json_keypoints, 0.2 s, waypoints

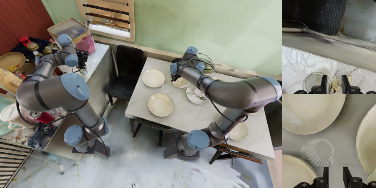R 519 -309 149, -8 19 -98, 41 -89 -20, 25. L 566 471 229, 21 -1 -98, -98 2 -21, 25. Camera -174 -13 1019, 52 -1 -85, 3 -100 3
{"right": {"points": [528.8, -331.5, 266.3, 510.2, -288.9, 153.3, 528.6, -329.2, 144.2]}, "left": {"points": [541.2, 472.1, 346.1, 543.6, 472.0, 224.0, 587.9, 470.9, 233.3]}}

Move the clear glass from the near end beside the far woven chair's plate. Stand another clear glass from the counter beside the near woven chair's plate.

{"right": {"points": [526.8, -329.8, 250.2, 508.5, -286.7, 137.4, 526.2, -327.5, 128.1]}, "left": {"points": [549.5, 530.9, 336.1, 552.0, 530.4, 214.0, 596.2, 533.0, 223.3]}}
